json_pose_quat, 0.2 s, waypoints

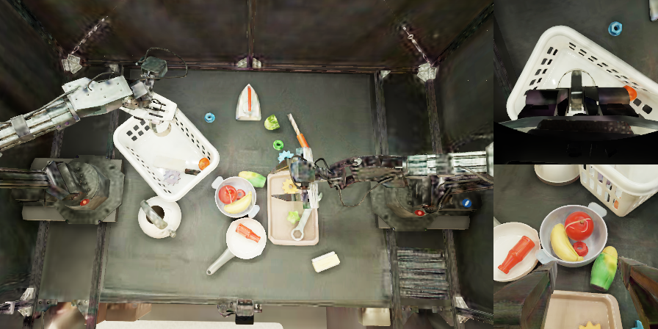R 3 -69 160, -7 84 -54, 99 12 6, 52. L 169 247 187, 17 -4 -98, -26 -97 0, 9. Camera -167 11 1013, 25 -1 -97, 2 -100 1
{"right": {"position": [0.003, -0.069, 0.160], "rotation": [0.340, -0.572, -0.666, -0.337], "gripper": 0.052}, "left": {"position": [0.169, 0.247, 0.187], "rotation": [0.009, 0.988, -0.129, 0.087], "gripper": 0.009}}

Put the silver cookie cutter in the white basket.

{"left": {"position": [0.169, 0.257, 0.137], "rotation": [0.008, 0.988, -0.129, 0.088], "gripper": 0.000}}
